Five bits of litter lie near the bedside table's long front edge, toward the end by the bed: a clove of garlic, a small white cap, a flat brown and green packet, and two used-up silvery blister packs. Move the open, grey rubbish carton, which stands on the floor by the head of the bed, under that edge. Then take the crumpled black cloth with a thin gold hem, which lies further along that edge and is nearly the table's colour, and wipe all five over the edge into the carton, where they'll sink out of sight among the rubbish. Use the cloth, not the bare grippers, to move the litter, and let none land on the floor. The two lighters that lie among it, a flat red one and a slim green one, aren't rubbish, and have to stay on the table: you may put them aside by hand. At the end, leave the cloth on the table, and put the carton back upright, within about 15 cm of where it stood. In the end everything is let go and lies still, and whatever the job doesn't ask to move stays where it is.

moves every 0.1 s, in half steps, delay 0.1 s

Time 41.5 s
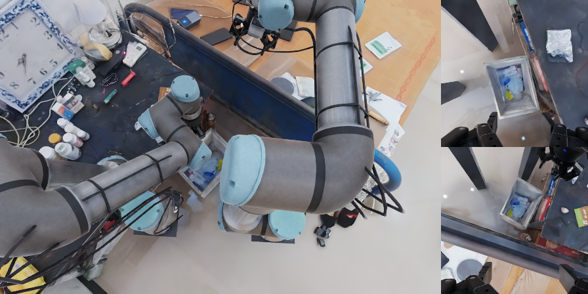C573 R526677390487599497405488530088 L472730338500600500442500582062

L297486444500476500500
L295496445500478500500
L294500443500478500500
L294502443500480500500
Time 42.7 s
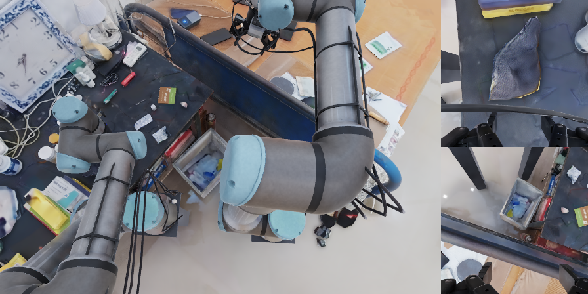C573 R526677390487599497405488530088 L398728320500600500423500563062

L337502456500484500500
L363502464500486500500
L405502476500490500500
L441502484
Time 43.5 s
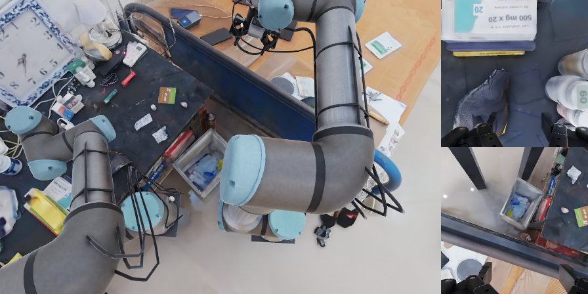C573 R526677390487599497405488530088 L375729314500600500418500557062

hold
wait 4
L514506496500506500500
L528512492500512500500
L558524483500522500500
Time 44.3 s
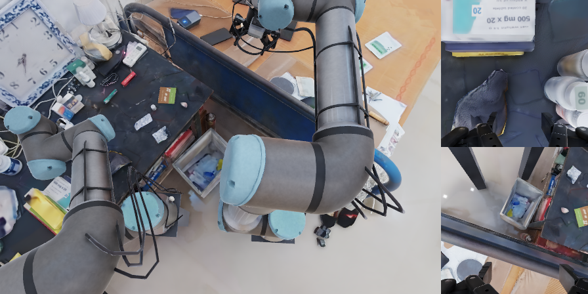C573 R526677390487599497405488530088 L375729314500600500418500557062

L583534475500530500500
L589556474500532500500
L588574472500532500500
L565582479500524500500
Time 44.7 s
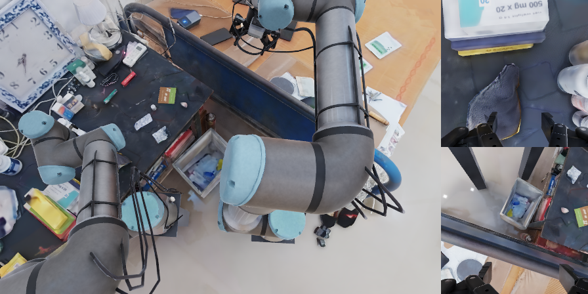C573 R526677390487599497405488530088 L385734311500600500426500567062

L543582486500516500500
L523570491500508500500
L513560494
L507542496
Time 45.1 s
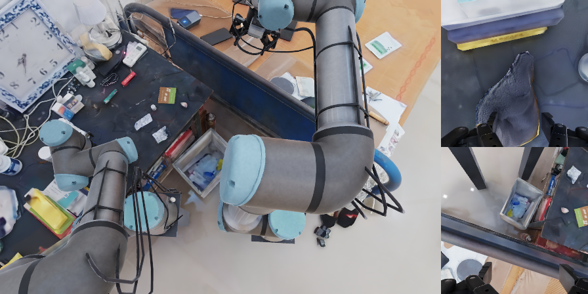C573 R526677390487599497405488530088 L389743310500600500430500571062

L504526495
L502514496
L501508497
L501504497
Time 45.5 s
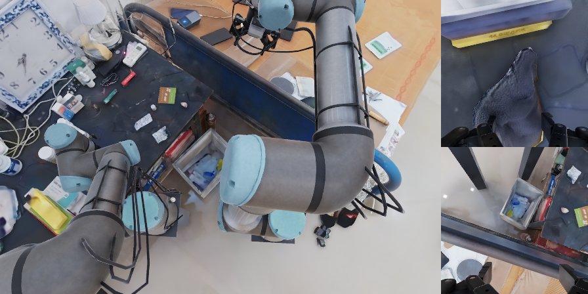C573 R526677390487599497405488530088 L390746310500600500430500571062

L501504497
L501502497
hold
hold
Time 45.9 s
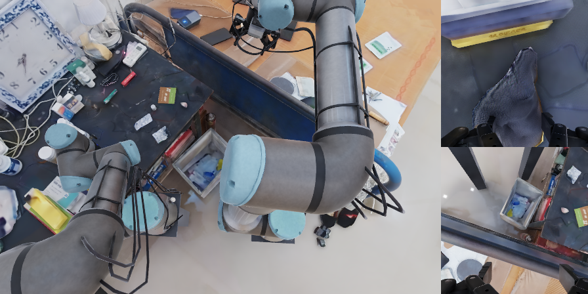C573 R526677390487599497405488530088 L390746310500600500430500571062

hold
hold
hold
hold
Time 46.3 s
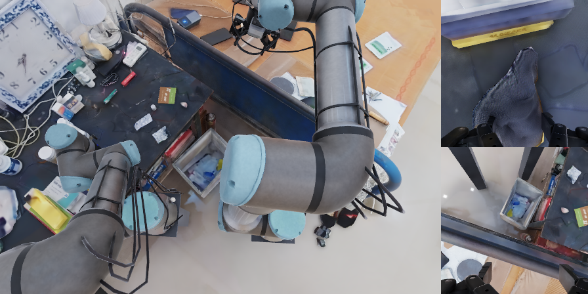C573 R526677390487599497405488530088 L390746309500600500430500571062

hold
hold
hold
hold
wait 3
